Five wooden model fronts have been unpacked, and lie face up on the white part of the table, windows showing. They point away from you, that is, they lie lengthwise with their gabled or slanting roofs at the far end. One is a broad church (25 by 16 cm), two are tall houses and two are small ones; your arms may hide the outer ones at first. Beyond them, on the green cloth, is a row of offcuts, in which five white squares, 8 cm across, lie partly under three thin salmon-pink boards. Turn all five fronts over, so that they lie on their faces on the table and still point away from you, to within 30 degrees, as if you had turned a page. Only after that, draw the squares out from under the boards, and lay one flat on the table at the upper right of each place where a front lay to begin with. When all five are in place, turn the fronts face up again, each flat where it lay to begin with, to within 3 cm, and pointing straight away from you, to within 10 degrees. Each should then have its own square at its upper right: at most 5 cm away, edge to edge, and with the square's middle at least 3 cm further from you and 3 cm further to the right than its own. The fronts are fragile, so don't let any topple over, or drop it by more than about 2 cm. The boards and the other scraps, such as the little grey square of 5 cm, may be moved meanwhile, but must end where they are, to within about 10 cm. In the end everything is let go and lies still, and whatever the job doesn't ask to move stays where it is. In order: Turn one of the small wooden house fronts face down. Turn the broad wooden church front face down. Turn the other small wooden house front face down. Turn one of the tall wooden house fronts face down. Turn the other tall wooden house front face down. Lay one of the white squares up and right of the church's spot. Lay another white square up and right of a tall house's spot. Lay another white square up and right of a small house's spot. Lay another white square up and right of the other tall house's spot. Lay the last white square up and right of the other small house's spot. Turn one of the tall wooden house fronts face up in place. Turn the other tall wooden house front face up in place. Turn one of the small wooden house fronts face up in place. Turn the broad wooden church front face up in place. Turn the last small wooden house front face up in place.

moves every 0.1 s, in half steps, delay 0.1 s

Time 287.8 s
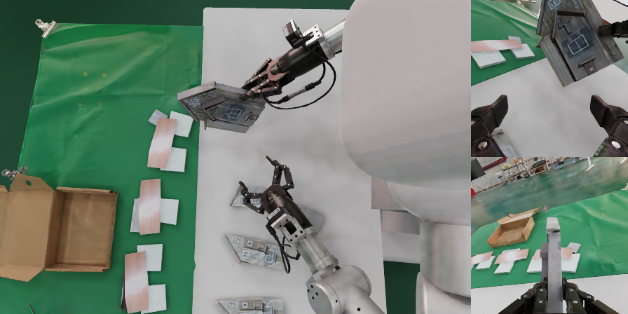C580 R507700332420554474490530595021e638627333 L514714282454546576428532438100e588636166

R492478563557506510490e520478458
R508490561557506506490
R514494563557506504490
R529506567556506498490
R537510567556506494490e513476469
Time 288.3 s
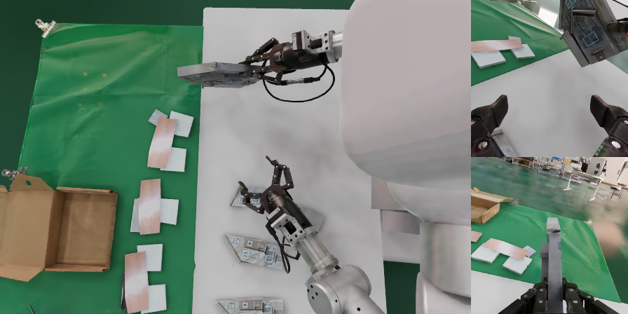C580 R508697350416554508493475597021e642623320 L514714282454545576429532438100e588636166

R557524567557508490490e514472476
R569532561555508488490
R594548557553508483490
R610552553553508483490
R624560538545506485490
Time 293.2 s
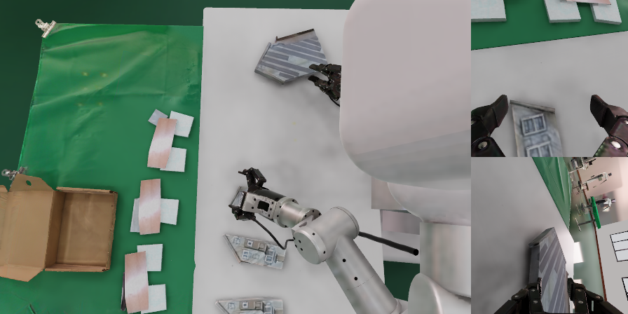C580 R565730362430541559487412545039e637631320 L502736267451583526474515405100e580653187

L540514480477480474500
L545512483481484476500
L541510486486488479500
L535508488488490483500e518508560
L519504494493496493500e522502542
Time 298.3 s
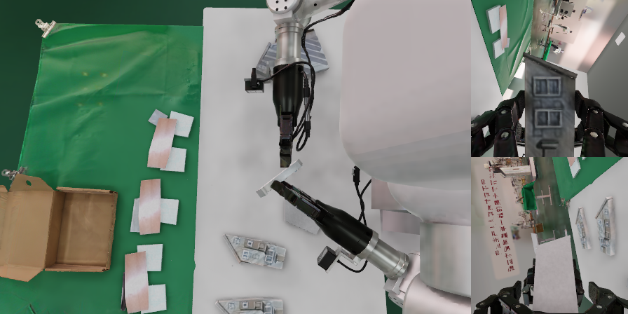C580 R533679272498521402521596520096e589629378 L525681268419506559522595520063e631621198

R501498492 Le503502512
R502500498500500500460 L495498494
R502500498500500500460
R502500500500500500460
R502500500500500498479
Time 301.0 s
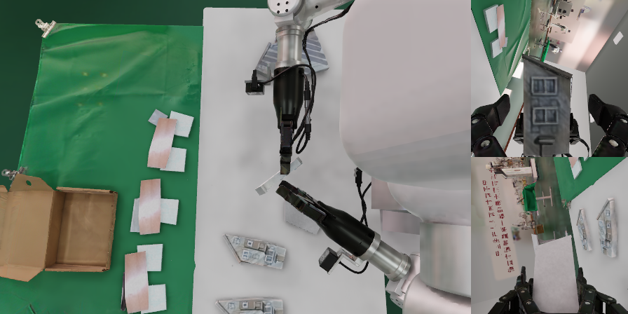C580 R532679273496521402520596520062e591629377 L527680266419504559521596521097e631620199

R471594535524536518490 L529550425472502497500
R479606526528540519490 L495572412456504498500e502482482
R475606527532540521490 L471588411447506497500e496494480
R479598528536538518490 L456584404443506498506
R479586528538538518490 L458582406443508498506
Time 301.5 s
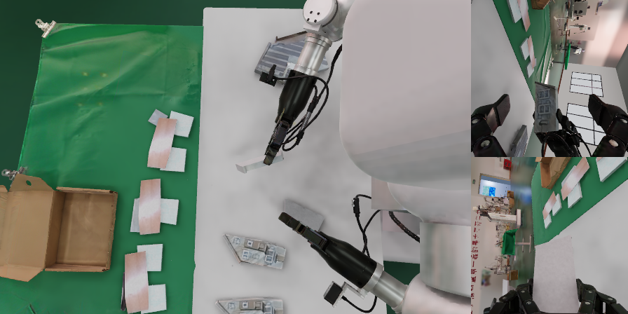C580 R523704283460541418510591540062e608626373 L528696246422527557523596487097e632616193

R483574532540534516490 L460574406446508500506
R488566535544530514490 L458572406446510500500
R490556537548522515490 L460568404445510498500
R497546534548516515490 L462562401445510498500
R502540536552508513490 L466558403446512500500
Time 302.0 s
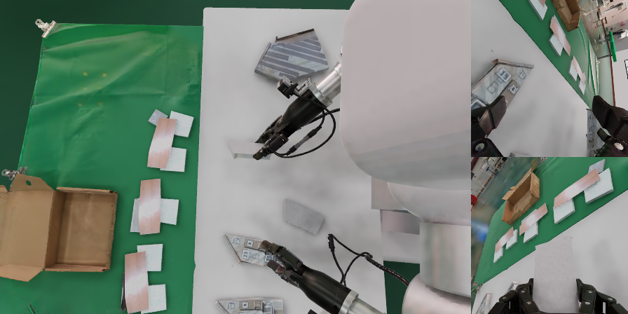C580 R517723295434560454510567573062e623627360 L519717221427555542523576440104e627616184

R508538535553504509490e474514517 L468554403446512500500
R509532529553490507490 L472550398445512498500
R511534527550486501490 L474546404447514497500
R507534527546482497490 L479540408449514497500
R506534519540482494490 L485538409451514497500
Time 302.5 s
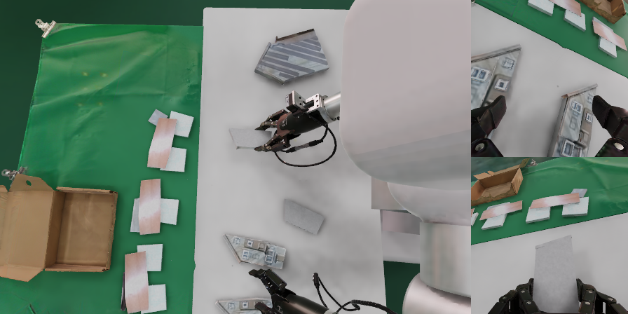C580 R520734305431571484502524597062e620632359 L511731194432571517515536408104e619617173

R502536518532484495490 L490532421457514496500
R501538514524486496490 L493528430463512496500
R501538512516492496490 L495522448472510497500
R498534504506498497490 L498518458478508498500
R498518500502500500524 L500510478488504499500
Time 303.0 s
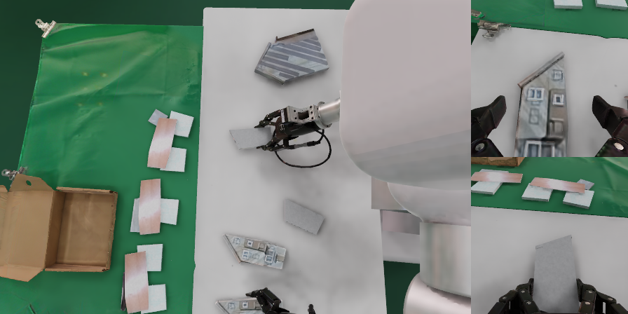C580 R521743309436576494491501600062e614638358 L509738176435576499505503400104e610618165

R500506500500500500524 L499504494e491498493
R502500500500500500519 Le493496493
R502500502500500500507
hold
hold
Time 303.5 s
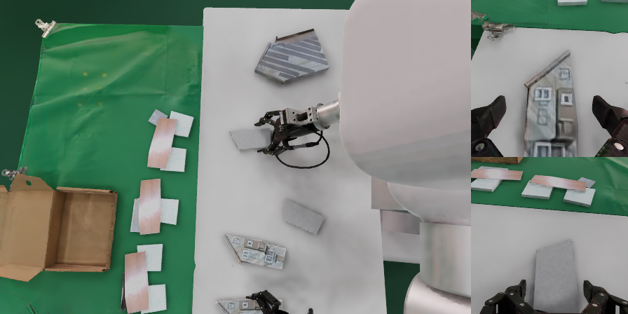C580 R520745309435576494491500600085e614639357 L509739174435576497504500400104e609618164

hold
hold
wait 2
R500484500
R498468500
R498464498
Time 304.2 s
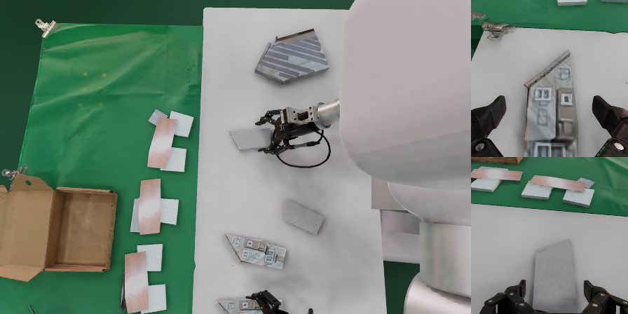C580 R520743310436576494491500600085e614638357 L509739174435576497504500400104e609618164

R500466496
R502480496
R502494496
R504500498
hold
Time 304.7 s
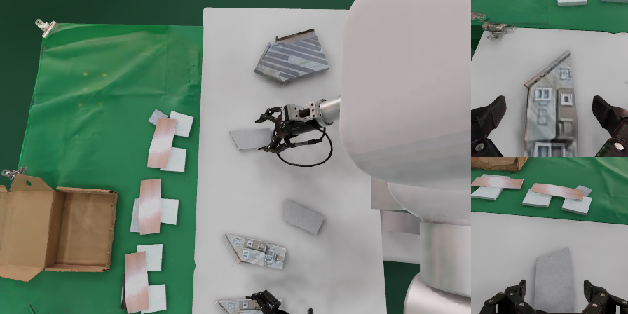C580 R520738310435576494491500600085e614636360 L509739174435576497504500400104e609618164

hold
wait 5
L500516500
L500530498
L502534498
L502528498
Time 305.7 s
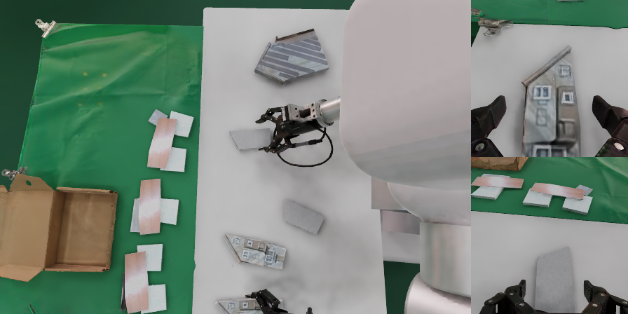C580 R520738309436576494491500600085e615636360 L509743174435576497503499400104e609621166

L500514496500498500460
L500504496500498500460
L500502498500500500460
L502502500500500500478
L502502500500498500485
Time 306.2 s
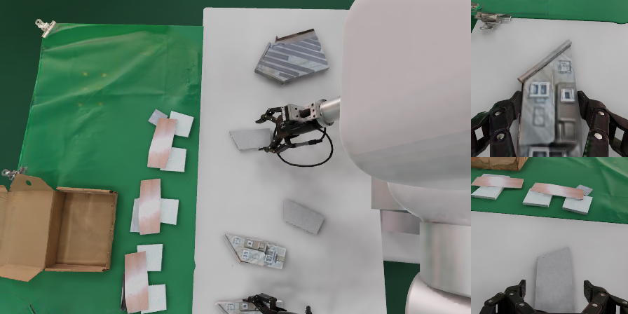C580 R521738309436576494491500600085e615636360 L509745174435576497504499400072e610624169

L502502500502498498485
L502502500502500498485
hold
hold
hold
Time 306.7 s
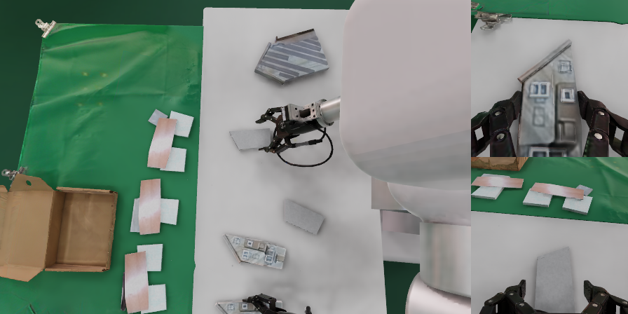C580 R521738309436576494491500600085e615636360 L509745174435576497504500400072e609623168

hold
L499476512504500502490
L496450522510498501490
L482440558526498503490
L473442593543498504490
R498494484488504499500 L481452607552494501490
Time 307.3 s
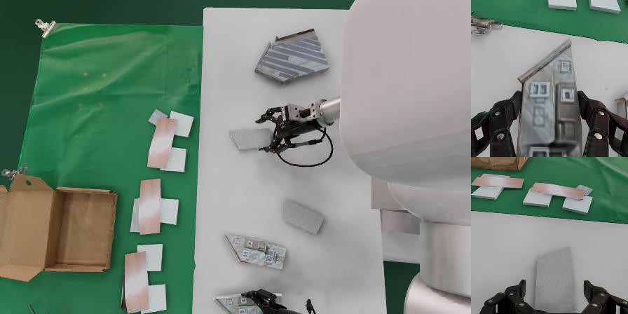C580 R521738309436576494491500600085e615636360 L507737183435576507507516401072e609618164

R499488470476508500500 L485460608552494497490
R496480458462514500508 L495466607554494495490
R499476448453518497508 L497468609554494495490
R498472444447516495511 L502470600553492491490
R500470440445516494508 L506468602555494490490
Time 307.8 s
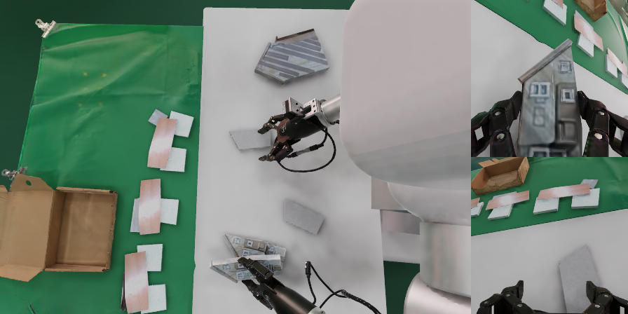C580 R521733298435573477502533594093e616633362 L506728212437567540516561422072e608619164

R502468445447514489510 L510464599555494490490
R504464443444514488507 L512464595555492488490
R505460449446512487506 L516460593553494487490
R509458451446512485500 L517458593553496487490
R510452457446512485500 L519456587551496487490
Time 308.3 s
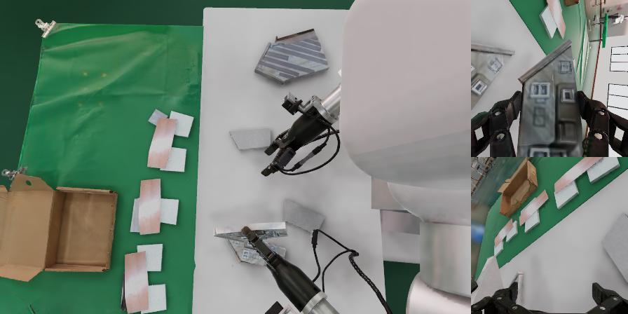C580 R522723281438560449519574564104e620629363 L510718238440546565529589464072e607625167

R512448459444510484500 L518458579549496485490
R514444462444508484500 L513464567541496488490
R515440466446508485500 L506470560533498491490
R509446467452508485500 L495484551519500494490
R504454463454506485500 L482496542510500499490
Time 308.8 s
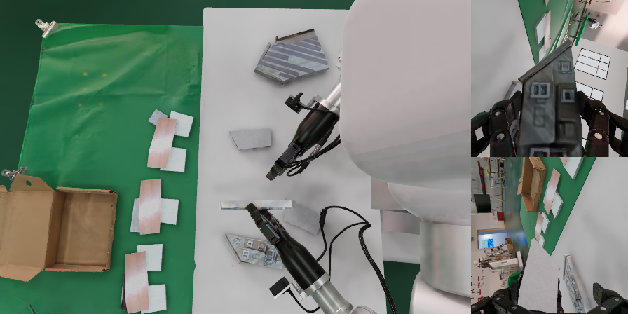C580 R526707269441536428535592518105e621629361 L514709256442526577540592499072e605633172

R481480454473502493500 L486498524e500518518
R462510448492500499500 L493498509
R461510454 L494498499
R470508467
R484506484 L498498498
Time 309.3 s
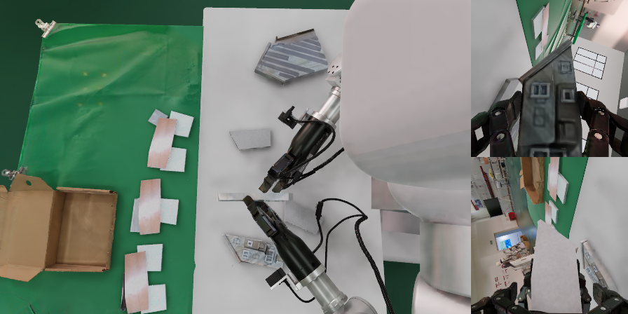C580 R522705258441527424540592502105e617636357 L512709260442524578541591502072e604636175

R493502495 L496496498
R496500500500502500460
R496500500500502500460
R498500500500500500460
R498500500500500500477
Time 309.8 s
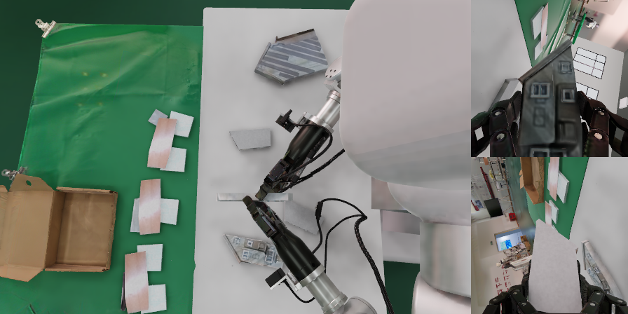C580 R520705256441527424540592501075e616638356 L512709260442524578540591502072e604636175

R498500500500500500485
R498500500500500500485
R498500500500500500485
R500502502
R500502502
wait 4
L502500502500500500535
L502500502500500500535
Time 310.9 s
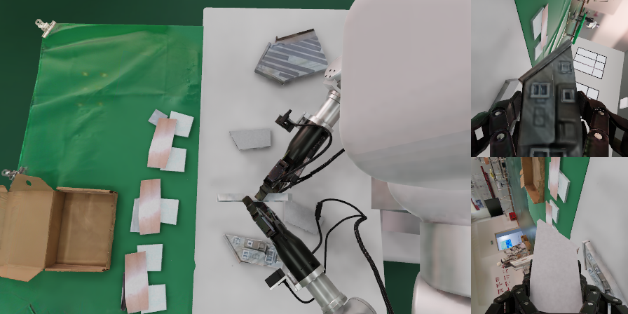C580 R520705256441527424540592501071e616638356 L512708260442524578540592502074e604636174

L502502500500500500528
R500494498 L502506498498500498511
R500494498 L500504498
R500496498
hold
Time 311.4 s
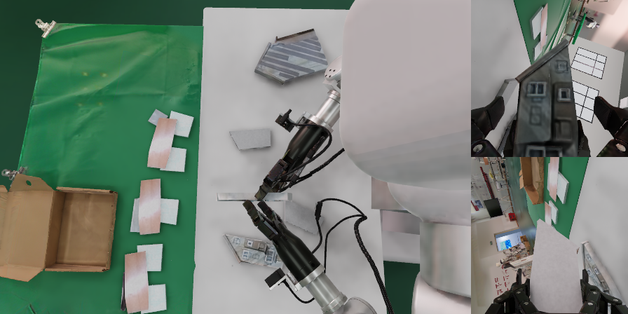C580 R520706257441527424540592502071e616638356 L512708260442524578540591502106e604636174

hold
hold
hold
R516500518506498501490 L518494478
R534502537512496503490 L534486454
R538528534531488509490 L526510441481500506500
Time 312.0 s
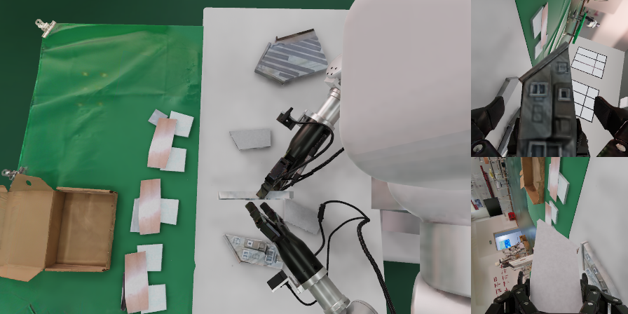C580 R522706259441529424539592504071e616636357 L514707257442524578540591502106e605634173

R532550521545482511490 L512532442463500512500
R528554517550482515490 L492544457453502515500
R532552517552482519490 L477552470447504515500
R537550524552484517490 L469546473446504518500
R541546528552484517490 L473540473446506518500
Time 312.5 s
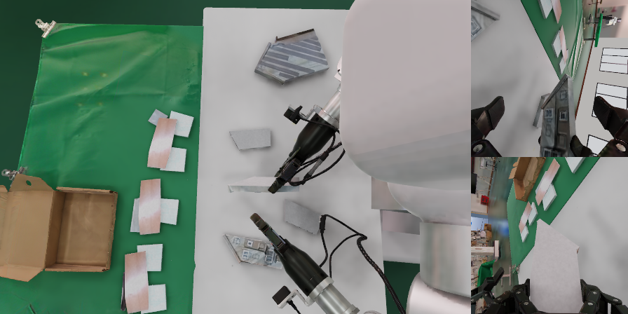C580 R530719267446553435523584549071e618630363 L515719246440546566529589464106e610627171

R544542536552484519490 L477536470447508517500
R548536539552486517490 L483532470447510515500
R551532545552486517490 L489528467447510515500
R553526545550484517490 L491522467447514515500
R558528554552484515490 L496522462449516513500
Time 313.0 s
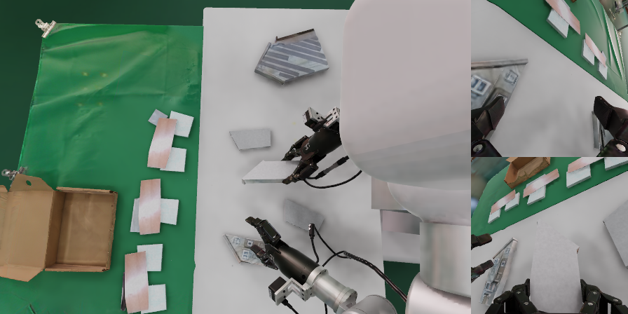C580 R540729279442570458499551586071e624626360 L510729235437565542512561422106e610626170

R561530562552482515490 L498518462449518513500
R562534560547480511490 L504522461451520511500
R564540560543482508490 L506522463453522509500
R553546547533484507490 L504522463458520504500e464510484
R548554535524486504490 L505522469464518502500e469512487
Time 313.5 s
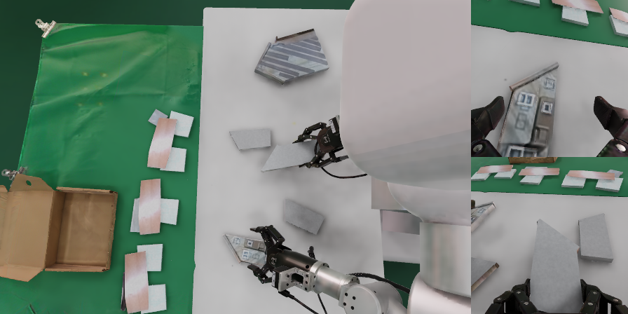C580 R553737294438575479479509597071e633622354 L511736224435574520491519402106e604626166

R526546521514492503490 L502518478472516501500
R511538509 L504516481480512500500
R500520500502498500524 L501508490488506501500
R498506500502498500524
R496498498500500502519
